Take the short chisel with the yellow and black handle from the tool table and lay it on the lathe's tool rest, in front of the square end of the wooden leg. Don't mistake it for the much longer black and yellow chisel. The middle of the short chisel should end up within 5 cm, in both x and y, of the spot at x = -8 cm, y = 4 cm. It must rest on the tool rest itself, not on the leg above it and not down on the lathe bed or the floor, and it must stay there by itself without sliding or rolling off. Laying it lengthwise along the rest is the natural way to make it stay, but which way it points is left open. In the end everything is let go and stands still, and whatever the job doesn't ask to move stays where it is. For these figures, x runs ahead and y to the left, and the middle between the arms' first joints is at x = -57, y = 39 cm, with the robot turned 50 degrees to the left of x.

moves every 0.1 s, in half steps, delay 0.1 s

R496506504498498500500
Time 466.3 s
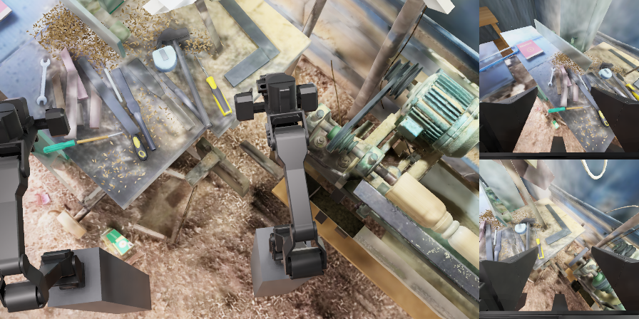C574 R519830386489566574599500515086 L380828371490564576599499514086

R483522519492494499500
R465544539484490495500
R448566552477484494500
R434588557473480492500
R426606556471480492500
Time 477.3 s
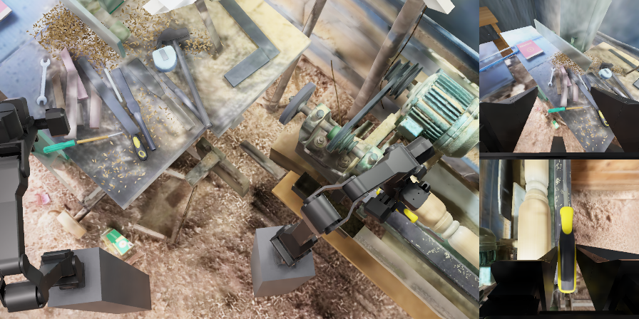C574 R603888327526593474433498426023 L380828372490564576599499514086

R498530498
R498530498502500502490
R498528498
R498524500500500502490
R498522498500500504490
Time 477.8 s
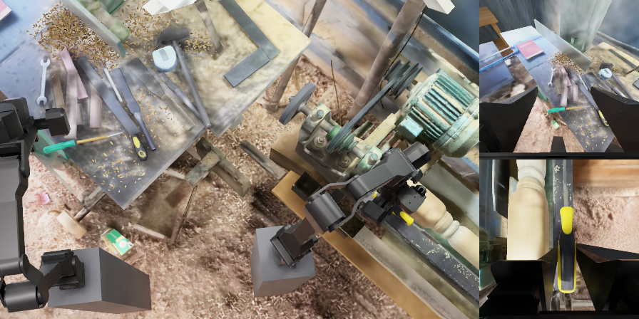C574 R603895327524594476433498426023 L380828372490564576599499514086

R500514498
R500514500
R500516500
R498518498
R498514500
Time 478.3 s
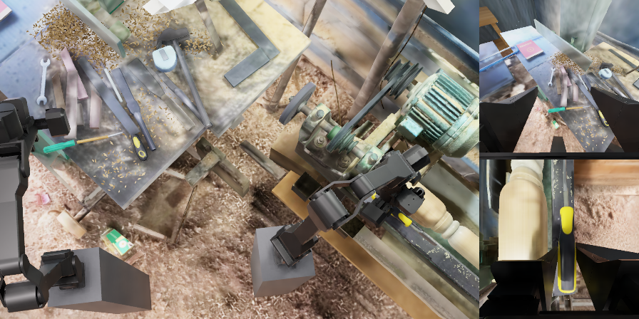C574 R603898327523594476433498426023 L380828372490564576599499514086

R500512500
R500512500
R500512500
R498510498
R498510498
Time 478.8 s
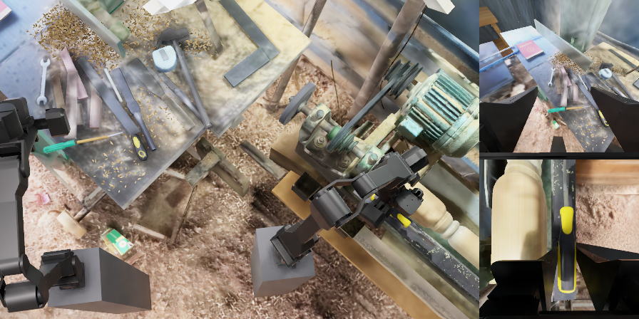C574 R603901327523594476433498426023 L380828372490564576599499514086

R498510500
R500510500
R498510500
R498510500
R498510500
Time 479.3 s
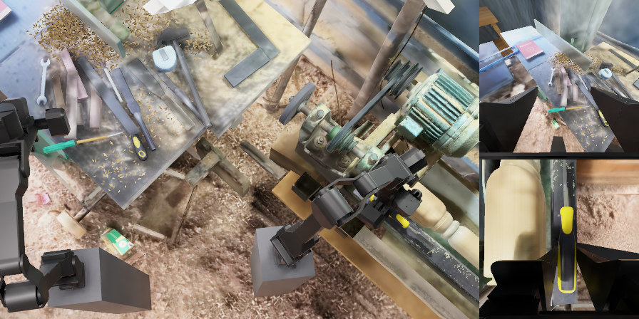C574 R602903327523594476433498426023 L380828372490564576599499514086

R500510500
R500510498
R498510500
R498506498
hold
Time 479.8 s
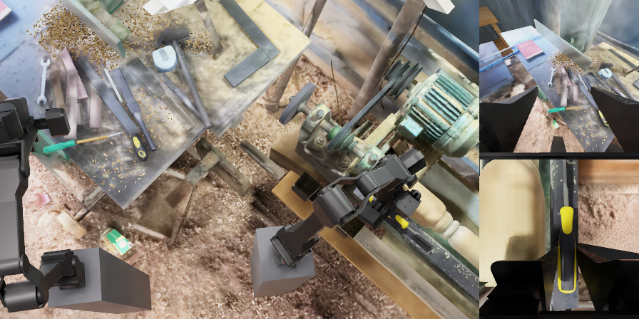C574 R603905327524594476433498426023 L380828372490564576599499514086

hold
hold
R498502500500500500516
R498502500500500500516
R500500500500500500515
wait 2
